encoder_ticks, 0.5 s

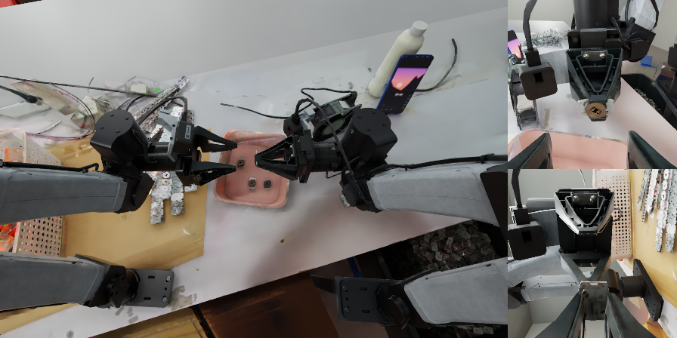R joints 23 100 29 64 -71 88, 243 -4 158, -7 100 -4, -8 -4 -100, 16. L joints -12 93 21 65 74 2, 247 59 161, 6 -100 -3, -100 -6 7, 49. Camera 56 -4 554, 39 4 -92, 5 -100 -2
2307,3184,2380,2774,1239,3053,16,1909,3104,2293,2787,2891,2070,49

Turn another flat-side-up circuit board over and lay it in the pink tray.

2313,3187,2384,2844,1258,3082,9,1899,3106,2291,2845,2881,2051,50
